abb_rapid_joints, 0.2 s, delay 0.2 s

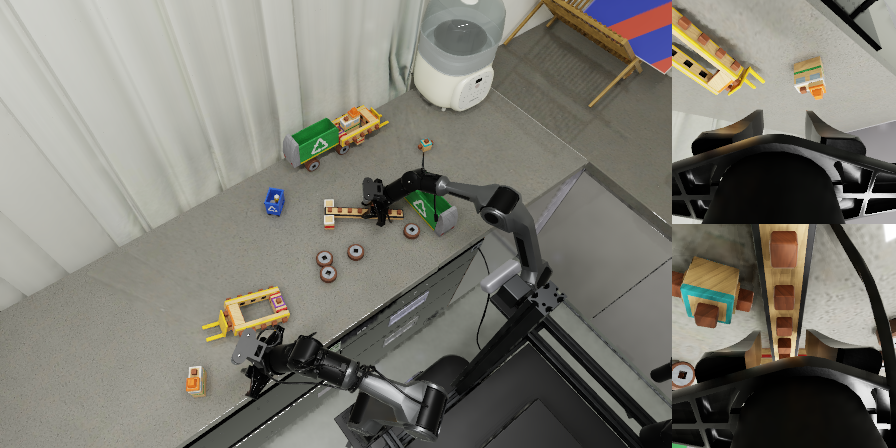R joints 17 121 -93 31 38 -55, 486 -73 42, 34 49 -80, -82 57 0, 41. L joints 32 59 -58 7 54 -6, 224 471 206, 54 39 -75, -58 81 0, 41. Camera -135 486 1302, 43 -30 -85, -58 -81 0
T_ROB_R: MoveAbsJ [17.5,121.0,-92.8,30.5,37.5,-55.3], vmax, fine, tool0;
T_ROB_R: g_MoveTo 41.0;
T_ROB_L: MoveAbsJ [31.8,59.5,-58.3,6.6,54.3,-6.1], vmax, fine, tool0;
T_ROB_L: g_MoveTo 41.4;

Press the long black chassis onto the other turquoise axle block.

T_ROB_R: MoveAbsJ [17.7,123.0,-92.3,31.0,35.6,-55.9], vmax, fine, tool0;
T_ROB_R: g_MoveTo 40.2;
T_ROB_L: g_MoveTo 41.3;
